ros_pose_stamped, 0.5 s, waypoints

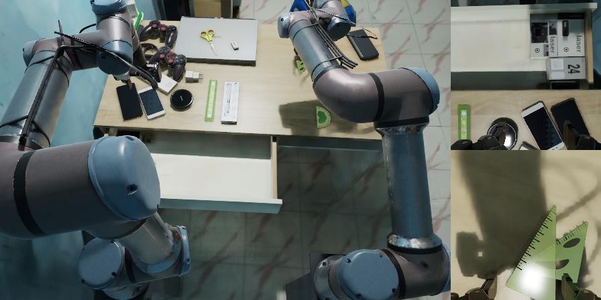R 856 -279 6, -1 0 -100, -32 95 1, 78. L 520 300 213, 0 0 -100, 3 100 0, 72. Camera -84 -6 997, 45 4 -89, 5 -100 -2
right_pose: {position: {x: 0.8557, y: -0.2787, z: 0.0062}, orientation: {x: 0.160, y: -0.987, z: -0.003, w: 0.002}}
right_gripper: {position: 0.0777}
left_pose: {position: {x: 0.5199, y: 0.2998, z: 0.2132}, orientation: {x: 0.014, y: 1.000, z: 0.000, w: 0.002}}
left_gripper: {position: 0.0716}

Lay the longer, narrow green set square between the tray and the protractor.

right_pose: {position: {x: 0.8554, y: -0.2776, z: 0.0082}, orientation: {x: 0.160, y: -0.987, z: -0.003, w: 0.003}}
left_pose: {position: {x: 0.5197, y: 0.2997, z: 0.2130}, orientation: {x: 0.014, y: 1.000, z: 0.000, w: 0.002}}
left_gripper: {position: 0.0724}
